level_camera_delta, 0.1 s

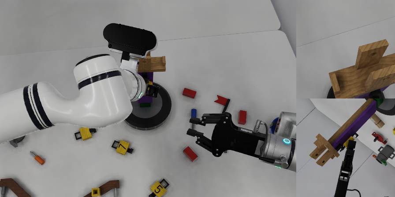R 98 548 220, -93 13 35, -17 70 -70, 20. L -12 600 344, 15 86 48, 96 -1 -29, 35. Camera 799, 0 89 46, 100 0 0

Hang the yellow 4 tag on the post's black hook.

R500500500500500500499 L504500500500499500489
